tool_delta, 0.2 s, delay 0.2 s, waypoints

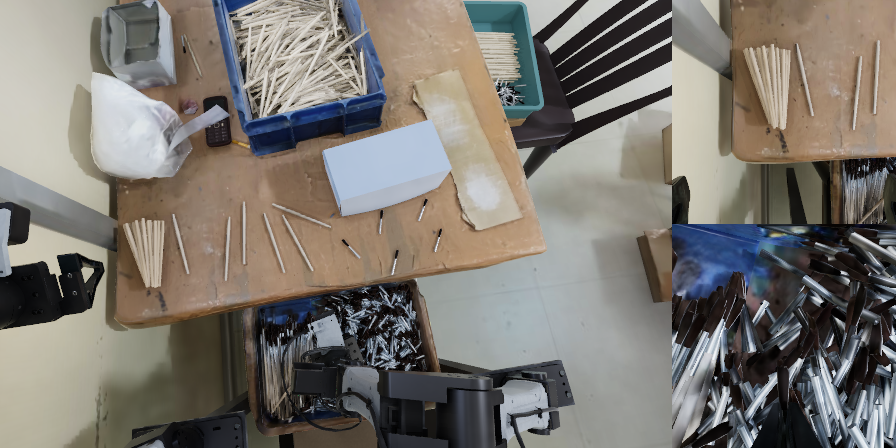R -13 900 -12, -15 90 41, 92 -2 39, 4. L -362 465 74, -6 89 44, 99 -1 15, 98. Camera 760, 0 96 29, 100 0 0

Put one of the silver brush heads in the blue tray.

R509505482500500500535 L500500500
